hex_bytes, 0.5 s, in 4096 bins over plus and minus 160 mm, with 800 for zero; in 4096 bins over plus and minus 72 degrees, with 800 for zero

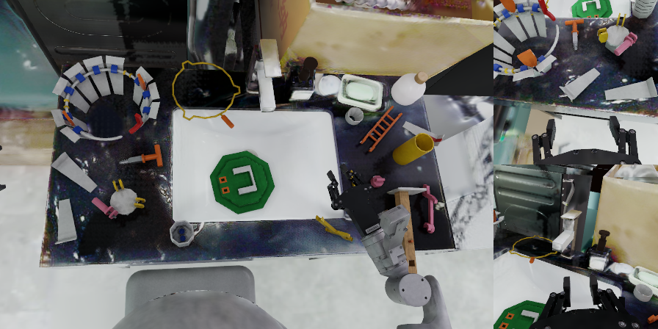R 302 716 221, -44 6 90, 88 -16 44, 24. L -379 740 211, 67 71 23, 24 9 -97, 71. Camera 881, 14 94 31, 99 -15 0

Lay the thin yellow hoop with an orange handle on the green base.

6E0447C29854669AB6AB8800800800800800800000
